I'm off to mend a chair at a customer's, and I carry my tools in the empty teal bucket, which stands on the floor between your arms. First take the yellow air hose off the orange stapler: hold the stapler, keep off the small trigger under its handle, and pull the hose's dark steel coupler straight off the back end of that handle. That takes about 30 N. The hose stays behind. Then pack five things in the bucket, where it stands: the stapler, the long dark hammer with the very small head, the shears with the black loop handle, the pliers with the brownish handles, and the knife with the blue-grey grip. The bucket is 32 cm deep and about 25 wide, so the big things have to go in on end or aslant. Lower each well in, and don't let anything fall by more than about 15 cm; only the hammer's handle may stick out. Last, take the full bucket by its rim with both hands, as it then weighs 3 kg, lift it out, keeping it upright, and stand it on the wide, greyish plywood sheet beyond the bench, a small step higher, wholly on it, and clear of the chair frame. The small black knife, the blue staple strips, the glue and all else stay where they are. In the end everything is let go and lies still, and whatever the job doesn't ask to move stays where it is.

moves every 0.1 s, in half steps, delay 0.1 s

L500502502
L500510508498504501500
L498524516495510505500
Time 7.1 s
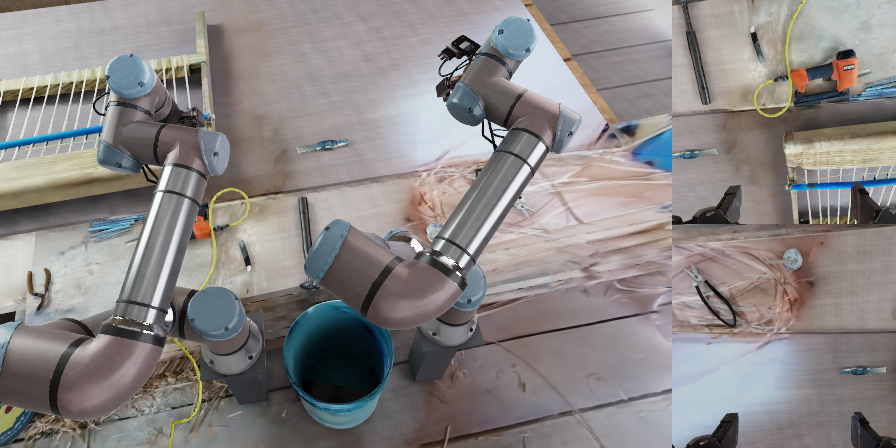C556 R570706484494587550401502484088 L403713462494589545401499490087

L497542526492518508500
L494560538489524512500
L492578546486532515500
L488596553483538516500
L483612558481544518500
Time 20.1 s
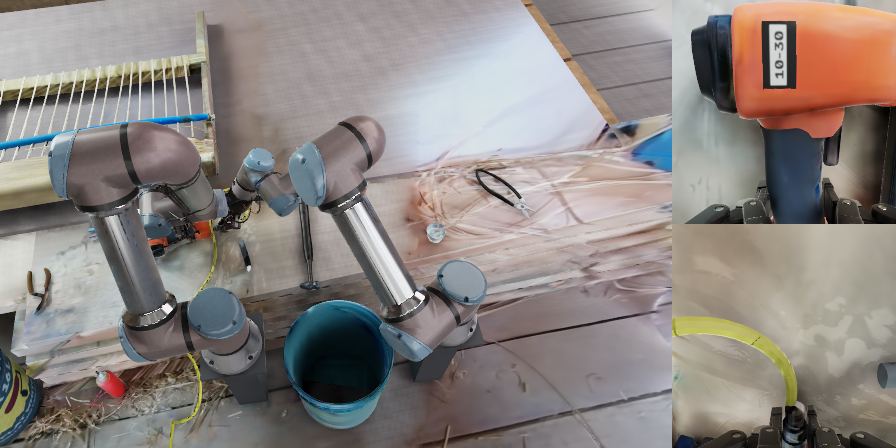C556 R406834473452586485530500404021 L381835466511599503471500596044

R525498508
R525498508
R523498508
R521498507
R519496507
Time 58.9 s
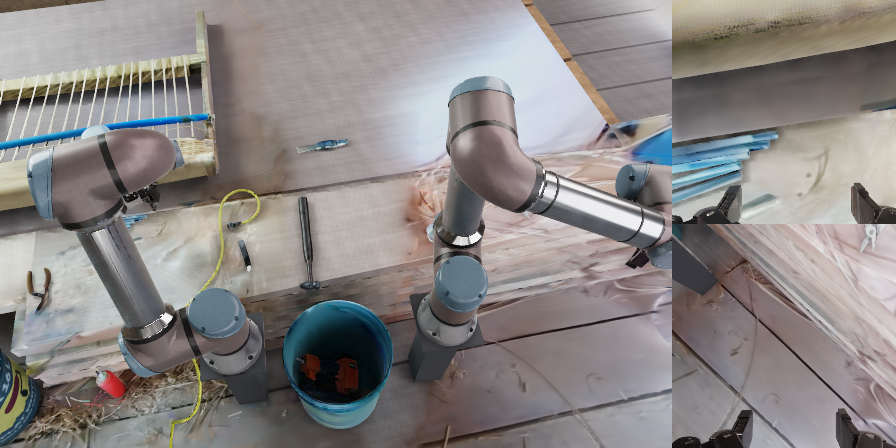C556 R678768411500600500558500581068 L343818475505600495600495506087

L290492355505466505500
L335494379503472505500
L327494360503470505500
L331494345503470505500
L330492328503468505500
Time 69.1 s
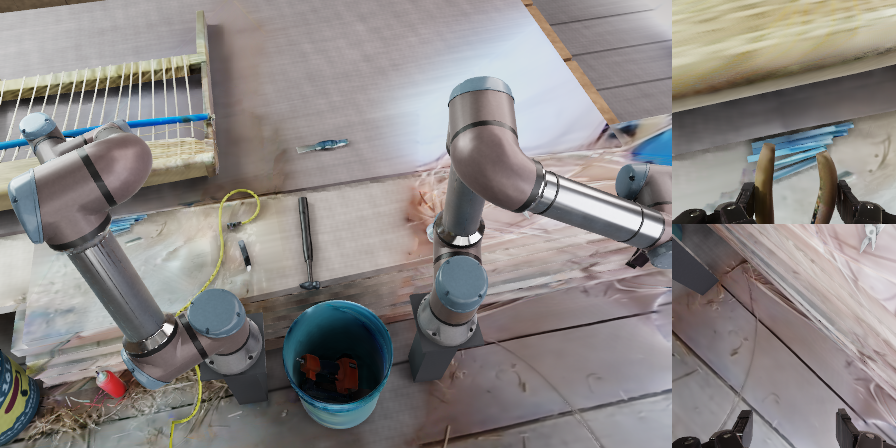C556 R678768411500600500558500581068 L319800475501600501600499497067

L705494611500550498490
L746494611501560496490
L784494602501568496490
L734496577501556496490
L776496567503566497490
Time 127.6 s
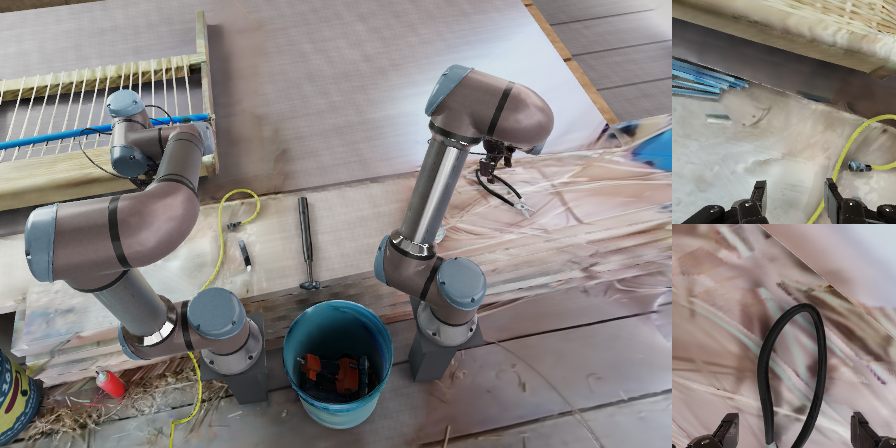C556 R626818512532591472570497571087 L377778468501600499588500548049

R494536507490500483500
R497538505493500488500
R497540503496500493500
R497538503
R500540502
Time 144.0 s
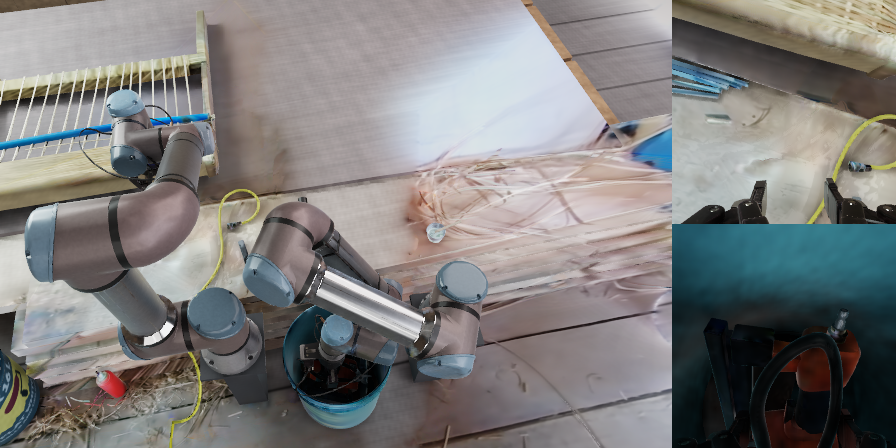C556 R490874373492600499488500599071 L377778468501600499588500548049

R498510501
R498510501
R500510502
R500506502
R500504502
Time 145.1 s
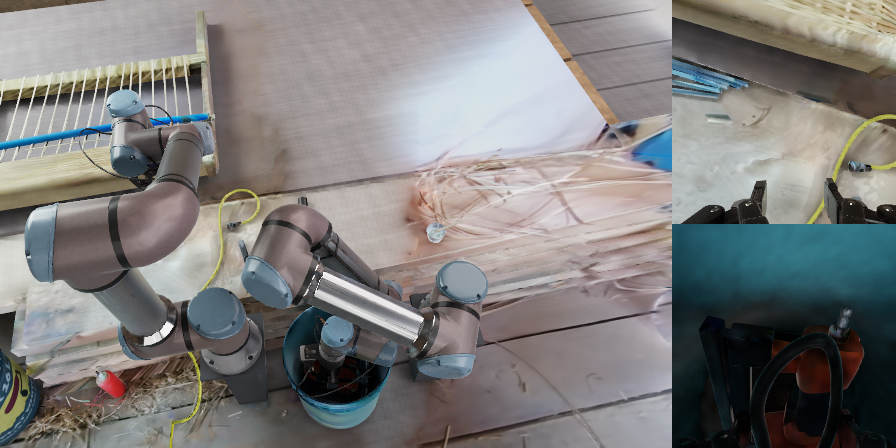C556 R490876373492600499488500599071 L377778468501600499588500548049

R500500500500500500517
R500500500500500500517
R500500500500500500517
hold
hold
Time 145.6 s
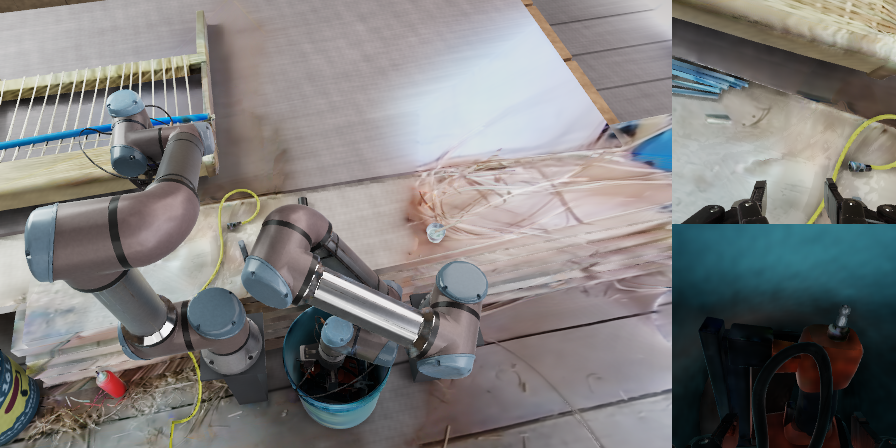C556 R490876373492600499488500599088 L377778468501600499588500548049

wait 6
R500488500
R502476500
R504464499
R506456500
R506452500
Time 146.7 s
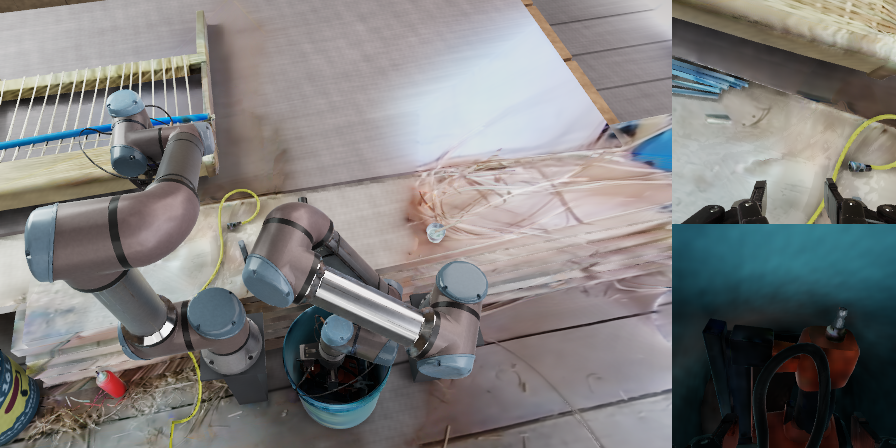C556 R490873373491600499488500599088 L377778468501600499588500548049

R506450500
R504450501
R504454501
R504454501
R504454501
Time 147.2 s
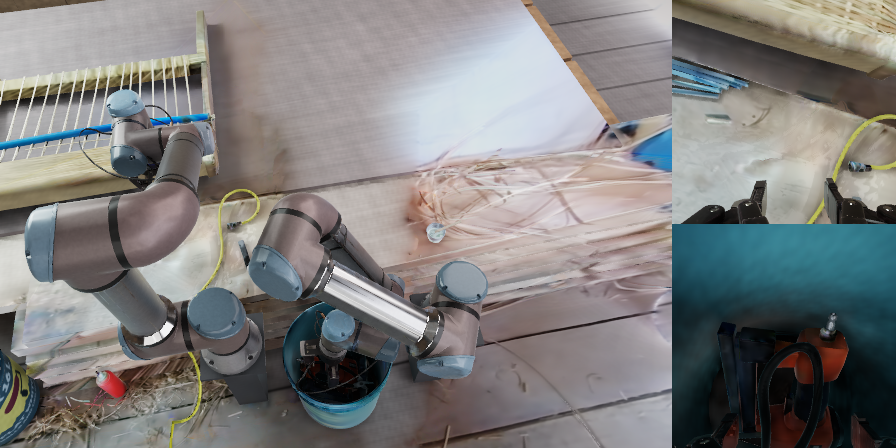C556 R491867373491600499488500599088 L377778468501600499588500548049

R502452500
R502452500
R502452500
R502450500
R502450500
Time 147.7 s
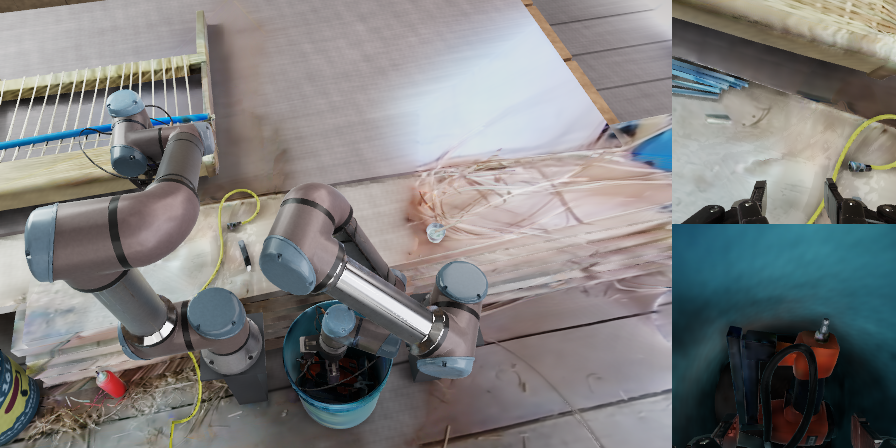C556 R491859374491600499488500599088 L377778468501600499588500548049

R502450499
R502460499
R502460499
R502460499
R500456500
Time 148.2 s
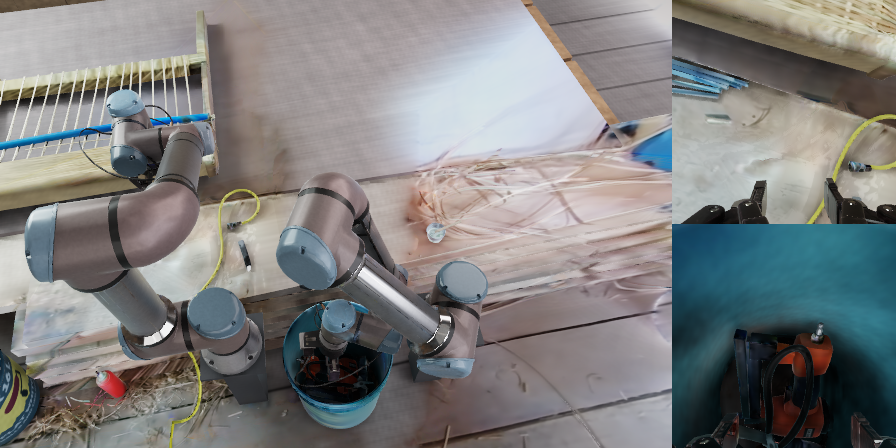C556 R491852374491600499488500599088 L377778468501600499588500548049

R500454500
R500452500
R502450499
R502450499
R502450499
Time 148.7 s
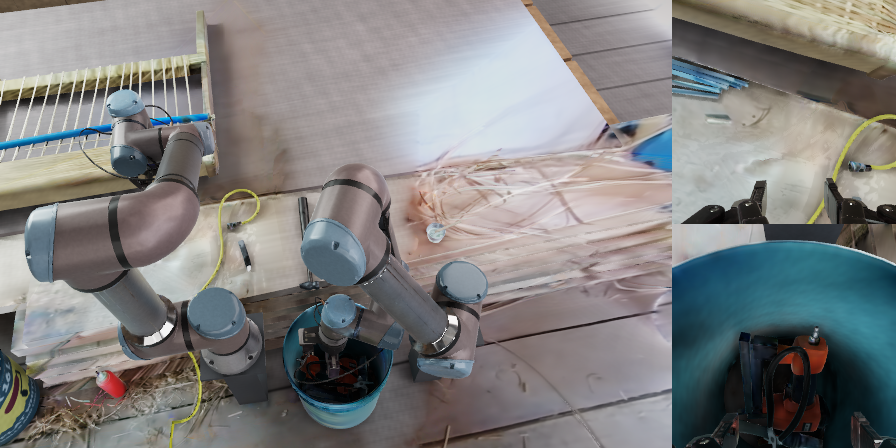C556 R491845374491600499488500599088 L377778468501600499588500548049

R502460499
R502460499498500500480
R502460499498500500480
R502456500498500500480
R502454500
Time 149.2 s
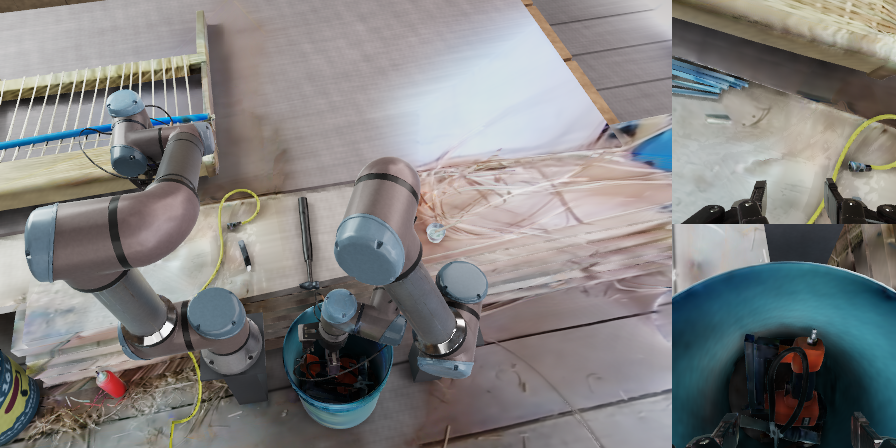C556 R491839374492600499488500599084 L377778468501600499588500548049

R502452500500500500488
R502452500
R500452500
R500450500
R500460500
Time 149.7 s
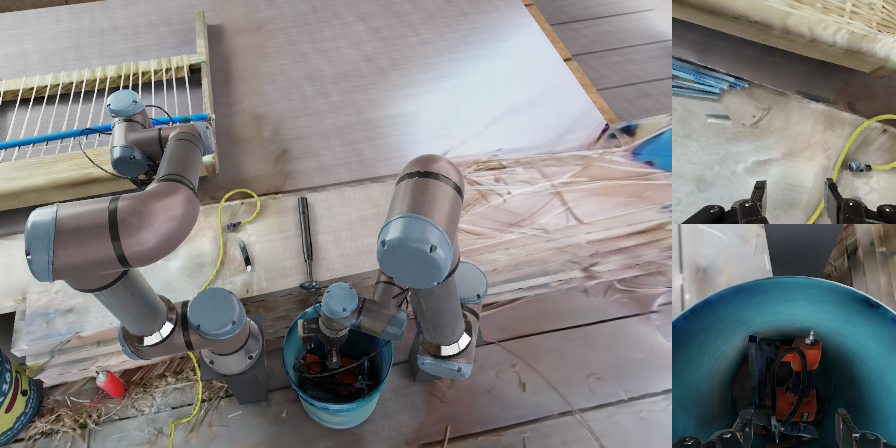C556 R491832374492600499488500599068 L377778468501600499588500548049

R500472500
R500484500
R500492500
R500496500
hold
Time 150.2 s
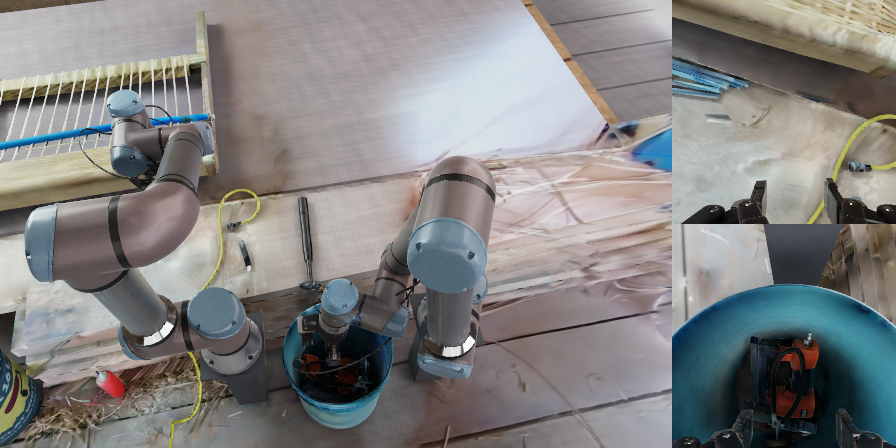C556 R491828374492600499488500599068 L377778468501600499588500548049

hold
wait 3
R495500505500504498500
R480498522499516498500
R456494549495534495500
R433486584492554490500
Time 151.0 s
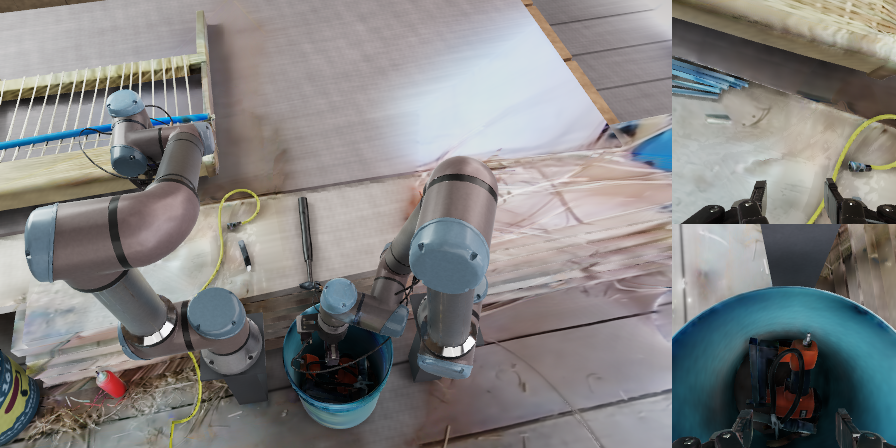C556 R490827374492600499491500600068 L377778468501600499588500548049

R411476622489574487500
R399462660486594484500
R396448696484610481500
R404430727483622479500
R432442683486596484500
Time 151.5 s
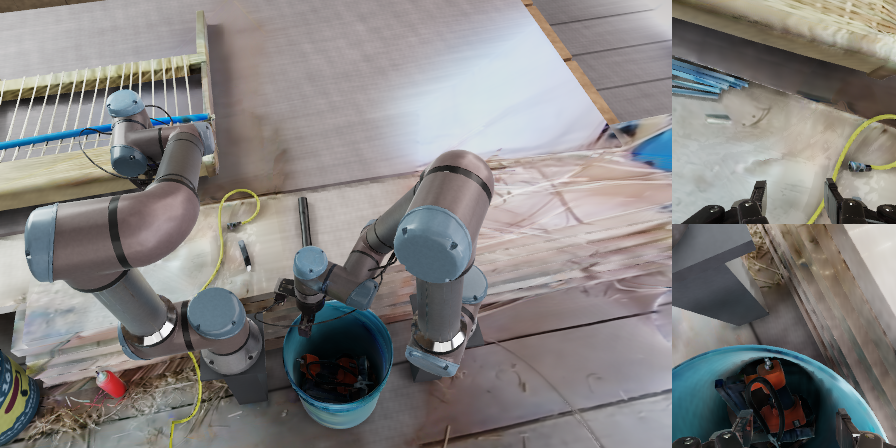C556 R477823394498600495530505595068 L377778468501600499588500548049

R447428699486600482500
R466416710486604482500
R482398729485612480500
R492416682488590484500
R507410681488590484500
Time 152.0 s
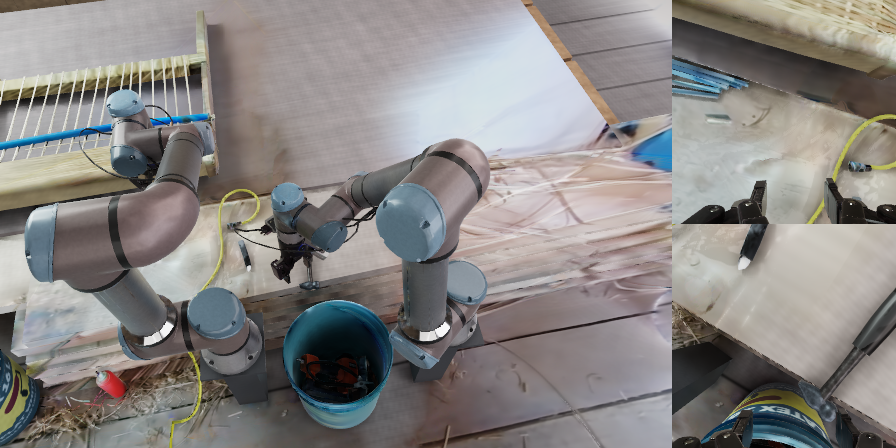C556 R468810429503599487580506560068 L377778468501600499588500548049

R522408671488586484500
R530406665488584484500
R535412645487576486500
R531430611490558489500
R525454572493538494500
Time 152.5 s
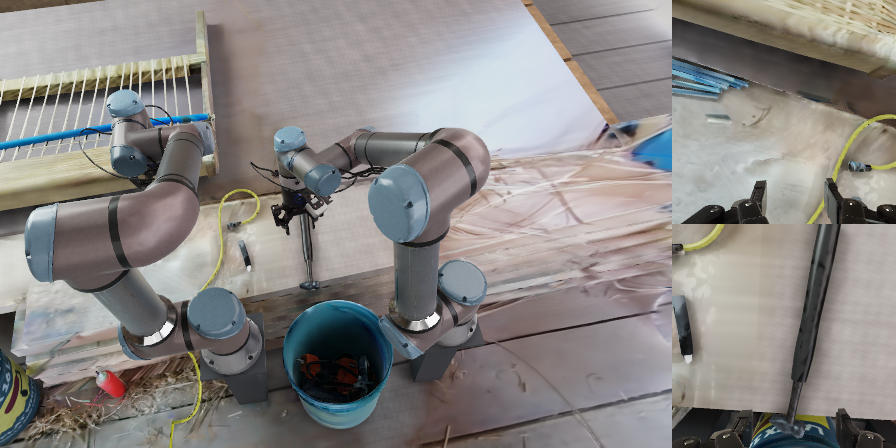C556 R471797452503598479598501522068 L377778468501600499588500548049

R516474543495522497500
R509486523499512498500
R505494512498506500500
R503498505
hold
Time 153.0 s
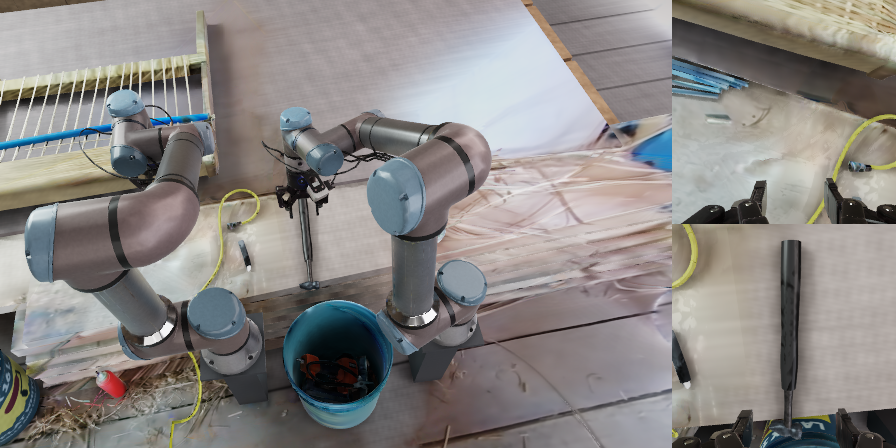C556 R473794457503597477599500513068 L377778468501600499588500548049

hold
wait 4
R499512498496500499500
R499524498490500498500
R499534498486500498500
R499542498482500497500
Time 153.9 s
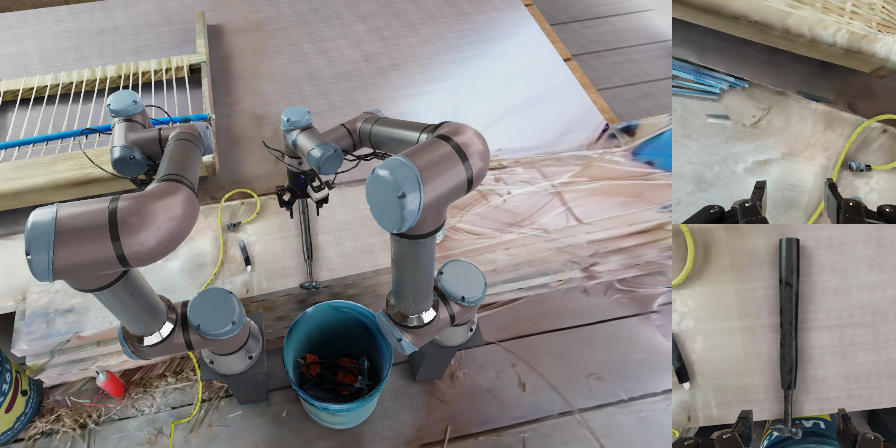C556 R473795457503597475599500512068 L377778468501600499588500548049

R499546498480500497500
R499544498480500497500
R501546496480500499500
R501546496480500499500
R501546496480500499500
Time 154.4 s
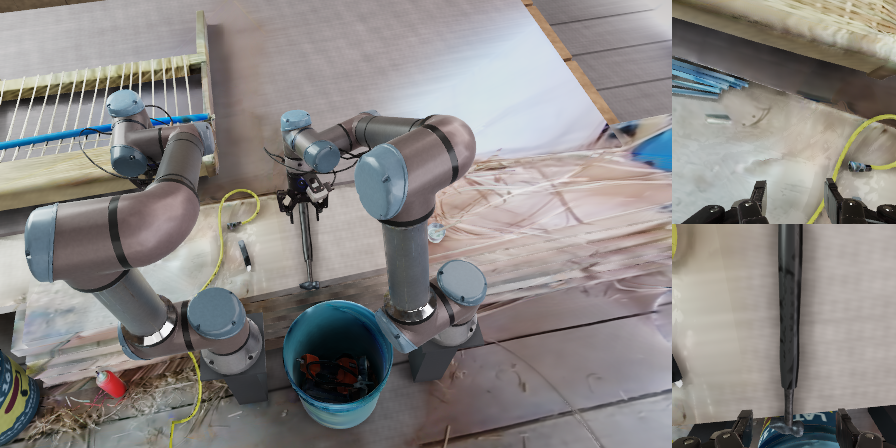C556 R473802457504593465599500511068 L377778468501600499588500548049

R501548496480498499500
R499548498478498498500
R499546498480498499500
R499546498480500497500
R499546498480500497500
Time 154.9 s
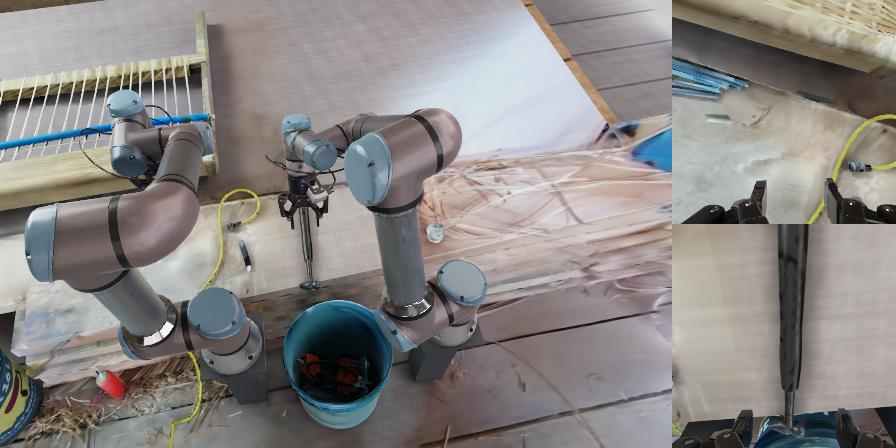C556 R473809457505590456599501512068 L377778468501600499588500548049

R499546496480500497500
R501548496478500498500
R501548496478500498500
R501546496480500499500
R500544498480500499500
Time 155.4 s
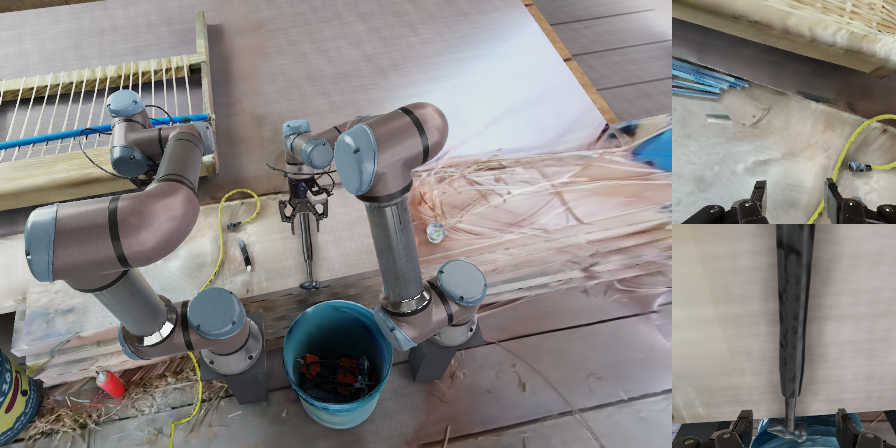C556 R473816456506583445599501512068 L377778468501600499588500548049

R499546498480500499500
R499546498480500499500
R499548498480500497500
R499548496478500496500
R501546496480500497500
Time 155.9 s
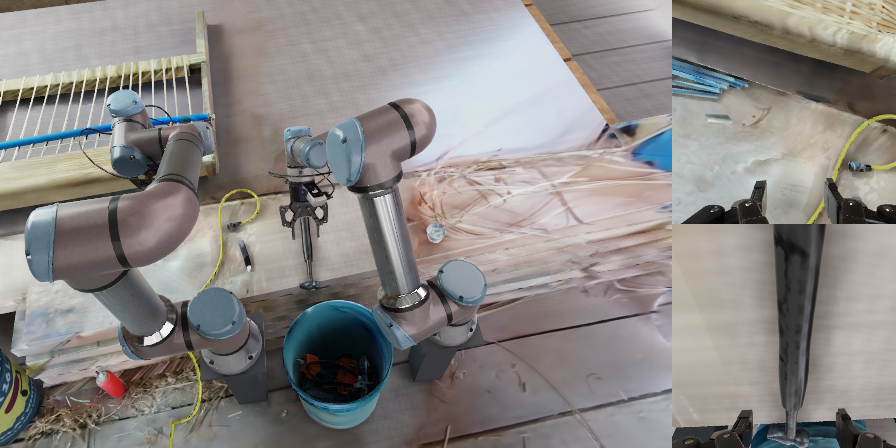C556 R473823456507577437599501512068 L377778468501600499588500548049

R500546498484500498500
R500546498490500499500
R500540500
R500540500
R500538500
